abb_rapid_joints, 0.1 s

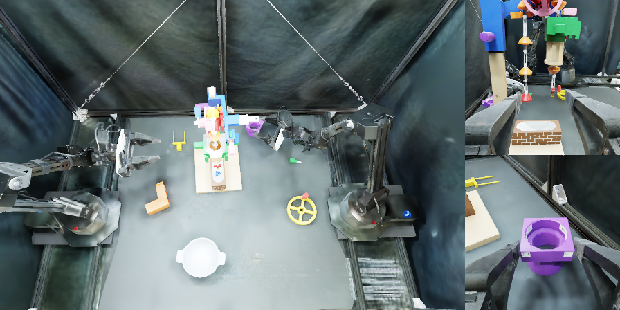R joints -61 28 44 -38 -61 11, 339 -136 48, 43 87 -25, 90 -44 0, 58. L joints 71 -15 70 67 -87 -35, 148 205 243, 3 -98 19, -100 -2 5, 48. Camera -251 -6 1043, 43 -2 -90, -2 -100 2
T_ROB_R: MoveAbsJ [-60.9,27.8,43.9,-37.8,-61.0,11.4], vmax, fine, tool0;
T_ROB_R: g_MoveTo 57.9;
T_ROB_L: MoveAbsJ [70.8,-14.7,70.3,66.9,-86.9,-34.8], vmax, fine, tool0;
T_ROB_L: g_MoveTo 47.9;

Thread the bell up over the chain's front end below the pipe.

T_ROB_R: MoveAbsJ [-60.0,28.6,42.5,-37.1,-60.5,11.8], vmax, fine, tool0;
T_ROB_R: g_MoveTo 58.7;
T_ROB_L: g_MoveTo 48.2;
